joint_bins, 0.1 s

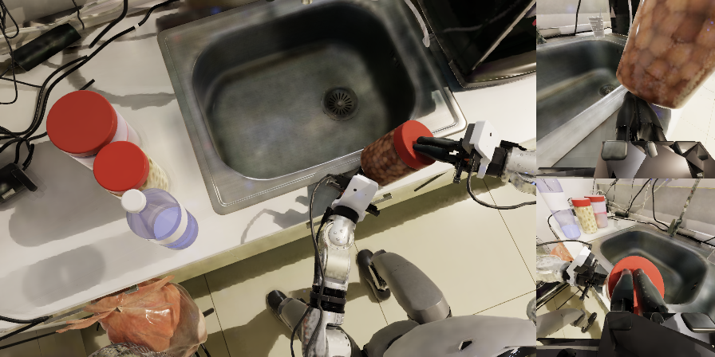R joints -24 -56 -15 -25 57 68 23, 338 -157 140, 77 56 -32, 59 -81 0, 0. L joints -38 10 -38 18 -29 18 -16, 364 -89 16, 52 -81 -27, -84 -55 2, 0. Camera 271 193 841, 21 -12 -97, -51 -86 0

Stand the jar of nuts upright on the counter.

127 130 129 127 129 129 126 0 129 128 128 130 129 126 127 0
